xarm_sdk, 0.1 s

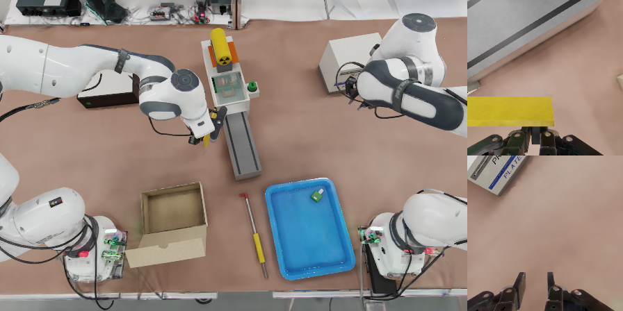R 398 -386 242, 0 0 -100, -64 -77 0, 27. L 342 150 119, 0 0 -100, -96 29 0, 11. Camera -86 18 1053, 35 1 -94, -1 -100 -1
right.set_servo_cartesian([398.1, -385.5, 241.7, 180.0, -0.4, -39.5])
right.set_gripper_position(269)
left.set_servo_cartesian([342.3, 149.7, 119.0, 179.9, 0.3, -107.0])
left.set_gripper_position(108)

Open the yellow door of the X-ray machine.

right.set_gripper_position(262)
left.set_servo_cartesian([374.3, 190.3, 122.0, 179.9, 0.3, -130.9])
left.set_gripper_position(0)
